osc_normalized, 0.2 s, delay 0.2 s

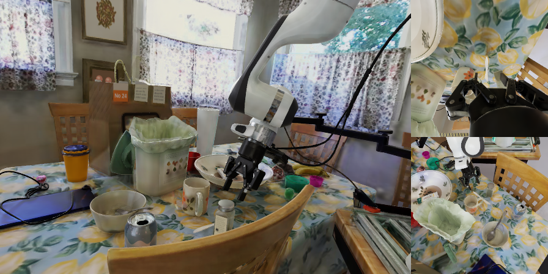R 424 -225 86, 30 28 -91, -68 74 0, 69. Camera 414 460 408, 15 -96 -22, -98 -18 8

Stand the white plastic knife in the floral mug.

[0.000, 0.000, 0.000, 0.001, 0.009, -0.004, -0.54]
